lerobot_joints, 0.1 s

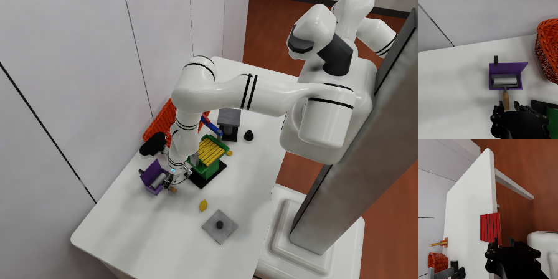R joints -73 114 -123 -47 4 -64 85, -44 -281 16, 72 -23 -65, -67 2 -74, 34. L joints -86 -80 39 -82 -37 1 57, 388 250 59, 25 -5 -97, -17 -99 0, 32. Camera 59 662 912, 25 -59 -77, -92 -39 0
{"right_j1.pos": -73.0, "right_j2.pos": 114.3, "right_j3.pos": -122.6, "right_j4.pos": -47.5, "right_j5.pos": 3.8, "right_j6.pos": -64.5, "right_j7.pos": 85.4, "right_grip.pos": 54, "left_j1.pos": -86.1, "left_j2.pos": -79.8, "left_j3.pos": 38.9, "left_j4.pos": -81.6, "left_j5.pos": -37.0, "left_j6.pos": 0.7, "left_j7.pos": 57.1, "left_grip.pos": 52}

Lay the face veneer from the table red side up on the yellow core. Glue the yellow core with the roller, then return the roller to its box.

{"right_j1.pos": -72.6, "right_j2.pos": 114.6, "right_j3.pos": -122.6, "right_j4.pos": -48.7, "right_j5.pos": 3.9, "right_j6.pos": -62.7, "right_j7.pos": 85.0, "right_grip.pos": 55, "left_j1.pos": -85.2, "left_j2.pos": -81.2, "left_j3.pos": 38.8, "left_j4.pos": -80.0, "left_j5.pos": -37.4, "left_j6.pos": 0.8, "left_j7.pos": 56.8, "left_grip.pos": 53}
